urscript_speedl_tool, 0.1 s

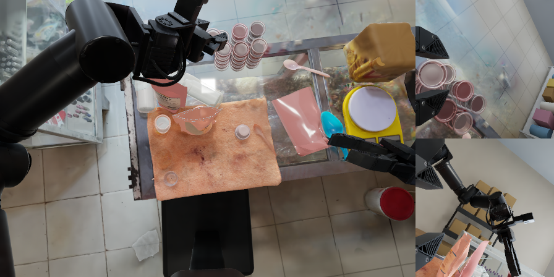R 282 475 44, -98 -15 15, -4 84 54, 64. L 19 544 344, 41 71 57, 81 0 -58, 46. Camera 717, 1 99 13, 100 -1 0

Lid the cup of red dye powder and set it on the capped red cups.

speedl(in_tool([0.000, 0.000, 0.000, 0.00, 0.00, 0.00]), a=5) # right
rq_move(95) # right
speedl(in_tool([0.010, 0.000, 0.006, 0.00, 0.00, 0.00]), a=5) # left
rq_move(151) # left
